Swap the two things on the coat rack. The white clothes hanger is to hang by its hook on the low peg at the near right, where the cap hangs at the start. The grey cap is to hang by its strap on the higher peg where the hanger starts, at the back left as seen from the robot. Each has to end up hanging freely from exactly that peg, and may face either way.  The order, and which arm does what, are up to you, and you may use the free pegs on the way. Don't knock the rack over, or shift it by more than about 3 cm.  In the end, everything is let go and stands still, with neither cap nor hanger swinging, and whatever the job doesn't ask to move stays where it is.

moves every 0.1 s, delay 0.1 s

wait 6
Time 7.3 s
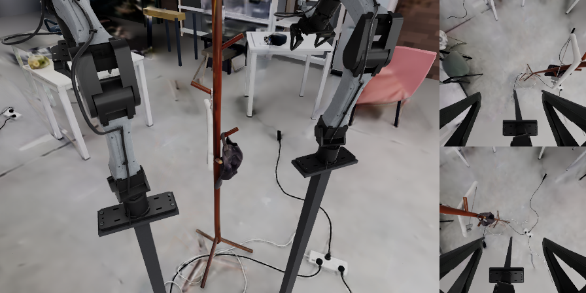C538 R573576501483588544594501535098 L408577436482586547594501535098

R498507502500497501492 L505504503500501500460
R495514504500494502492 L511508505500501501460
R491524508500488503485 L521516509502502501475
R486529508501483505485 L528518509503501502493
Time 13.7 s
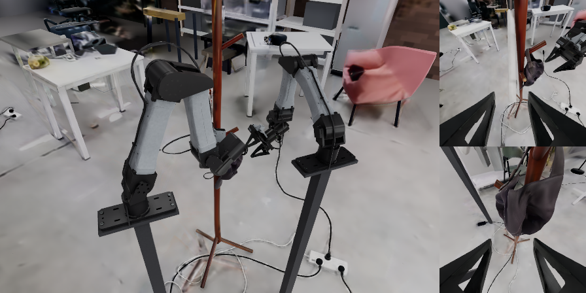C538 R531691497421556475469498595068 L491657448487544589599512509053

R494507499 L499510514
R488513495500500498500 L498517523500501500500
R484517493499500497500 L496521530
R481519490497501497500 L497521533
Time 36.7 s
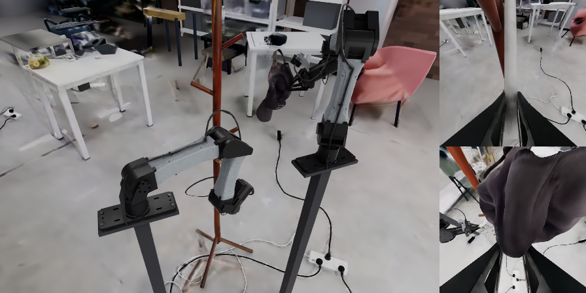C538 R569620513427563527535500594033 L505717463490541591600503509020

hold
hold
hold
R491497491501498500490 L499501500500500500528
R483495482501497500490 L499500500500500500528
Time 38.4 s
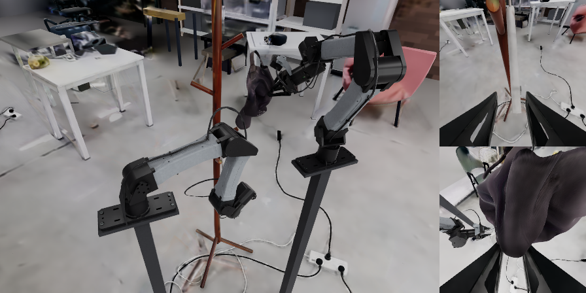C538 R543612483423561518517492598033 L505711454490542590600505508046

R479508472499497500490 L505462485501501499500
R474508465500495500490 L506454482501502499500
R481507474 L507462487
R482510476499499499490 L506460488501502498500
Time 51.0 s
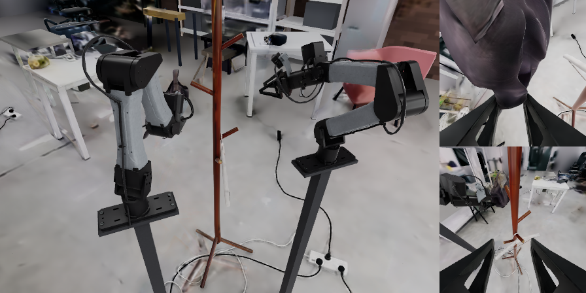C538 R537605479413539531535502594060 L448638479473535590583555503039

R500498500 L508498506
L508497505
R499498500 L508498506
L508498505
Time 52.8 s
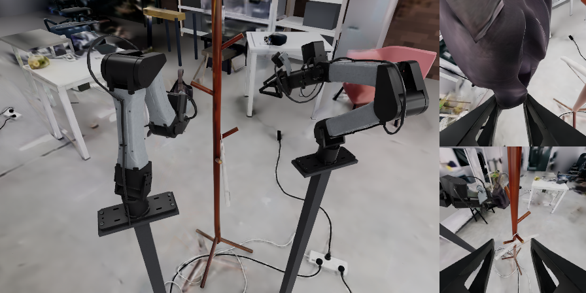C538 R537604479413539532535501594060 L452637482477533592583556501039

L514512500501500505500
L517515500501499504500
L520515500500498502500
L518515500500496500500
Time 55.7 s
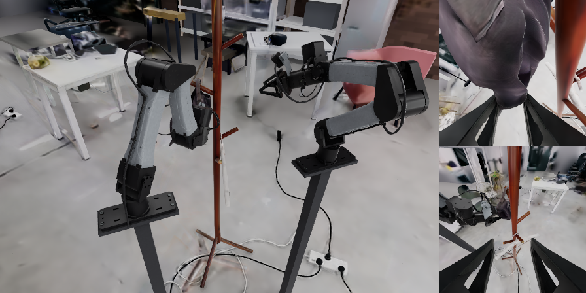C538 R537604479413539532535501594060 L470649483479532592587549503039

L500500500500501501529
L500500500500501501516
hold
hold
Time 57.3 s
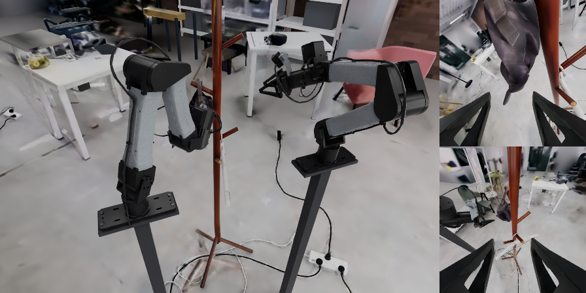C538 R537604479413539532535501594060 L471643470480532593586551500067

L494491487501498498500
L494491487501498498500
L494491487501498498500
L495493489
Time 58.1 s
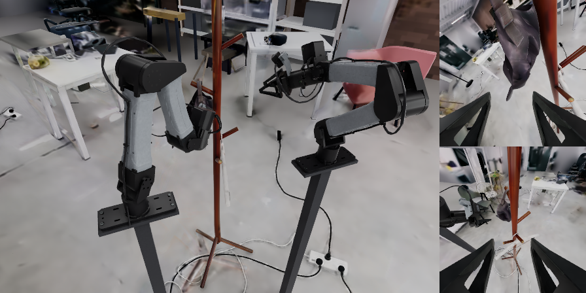C538 R537604479413539532535501594060 L471641467480532593586551501067

L496497494
L496497496
L498499498
hold
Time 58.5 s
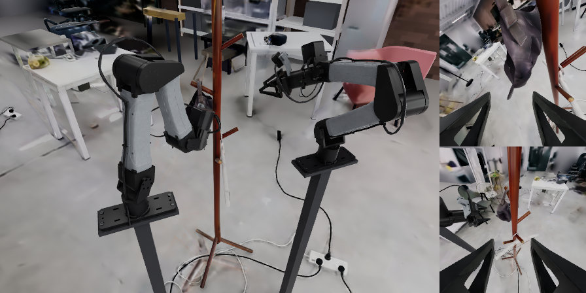C538 R537604479413539532535501594060 L470640466479532593587550503067

hold
hold
hold
hold
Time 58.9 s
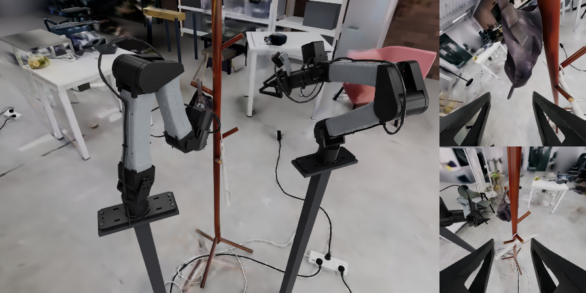C538 R537604479413539532535501594060 L470640466479532593587549503067

hold
hold
hold
hold
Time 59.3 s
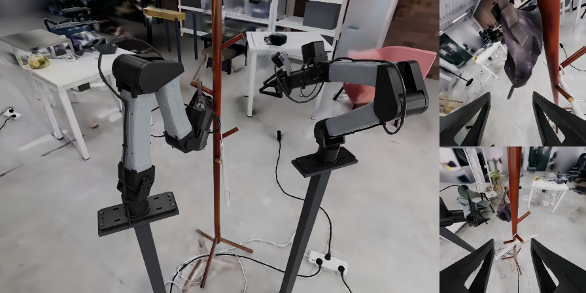C538 R537604479413539532535501594060 L470640466479532593587549503067

hold
hold
hold
hold
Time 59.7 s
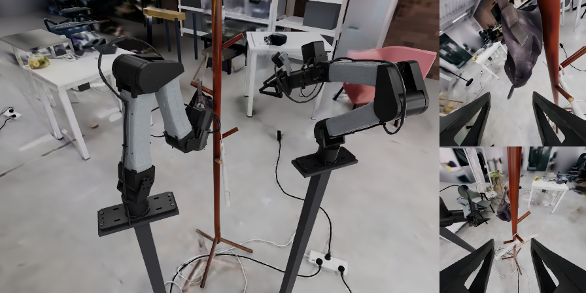C538 R537604479413539532535501594060 L470640466479532593587549503067

done
